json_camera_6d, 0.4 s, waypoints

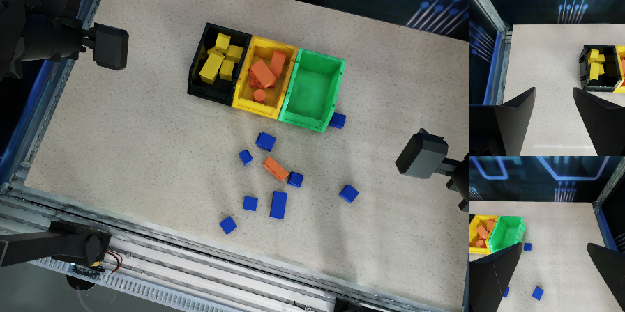R 344 -23 476, 16 -59 79, 97 23 -3, 86. L -253 -215 541, 14 -37 92, 96 26 -4, 49. Camera 750, 0 -20 -98
{"right": {"position": [0.344, -0.023, 0.476], "rotation": [0.168, -0.775, -0.610, 0.972, 0.233, -0.028], "gripper": 0.086}, "left": {"position": [-0.253, -0.215, 0.541], "rotation": [0.224, -0.890, -0.398, 0.964, 0.262, -0.044], "gripper": 0.049}}

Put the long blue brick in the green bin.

{"right": {"position": [0.344, -0.023, 0.475], "rotation": [0.167, -0.774, -0.610, 0.972, 0.232, -0.029], "gripper": 0.086}, "left": {"position": [-0.249, -0.215, 0.541], "rotation": [0.222, -0.891, -0.395, 0.964, 0.262, -0.047], "gripper": 0.050}}
